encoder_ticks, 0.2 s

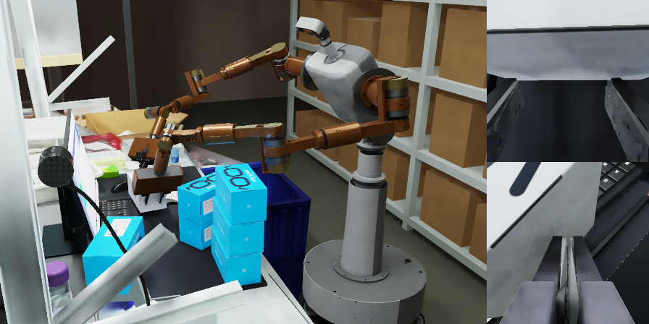R joints 5 54 32 -66 73 44 -3, 743 -136 576, 48 54 -69, 68 -73 -10, 0. L joints -29 77 0 -31 -114 61 59, 734 88 563, 10 -50 -86, -99 -8 -7, 39. Camera 979 1677 1279, -32 -88 -34, -94 34 0
2104,2667,2415,1294,2875,2546,2010,0,1721,2922,2048,1700,746,2743,2724,39

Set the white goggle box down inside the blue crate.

2099,2660,2422,1285,2890,2536,2001,0,1721,2916,2038,1697,737,2740,2735,40
